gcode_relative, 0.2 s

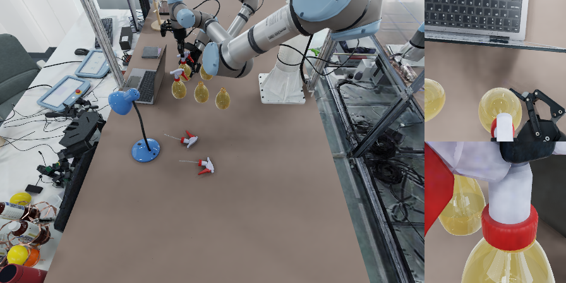R 596 -93 26, 44 68 -59, 84 -55 0, 84. L 592 -92 175, 0 1 -100, 2 -100 -1, 17. Camera 368 1117 1009, 3 -58 -82, -100 -3 -1

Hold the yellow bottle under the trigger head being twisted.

T1 G91 G1 X-0.6 Y0.3 Z0.0 A0.0 B0.0 C-0.4 S87.6
T2 G91 G1 X0.0 Y-0.4 Z-0.1 A0.0 B0.1 C0.4 S0.0
